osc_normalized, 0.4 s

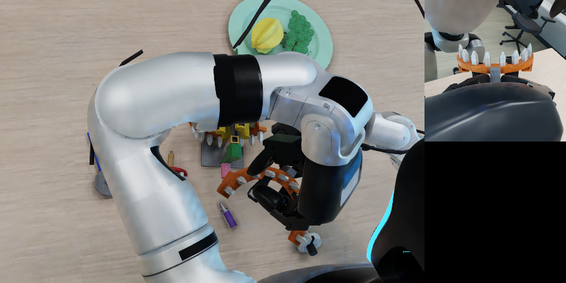R 206 -11 202, -72 55 -42, 43 83 35, 13, tips -32 76 131, -33 95 124, -59 42 53. L 160 60 285, 25 67 -70, -70 -37 -61, 14, tips 24 73 117, 24 95 119, 54 44 49. Camera 6 210 728, 41 -20 -89, -6 -98 19

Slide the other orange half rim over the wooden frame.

[0.081, -0.017, 0.020, -0.062, -0.201, 0.000, 1.00, 0.000, 0.000, 0.000, 0.000, 0.000, 0.000, 0.000, 0.000, 0.000, -0.004, 0.266, -0.066, 0.022, -0.062, 0.113, 0.58, 0.000, 0.000, 0.000, 0.000, 0.000, 0.000, 0.000, 0.000, 0.000]
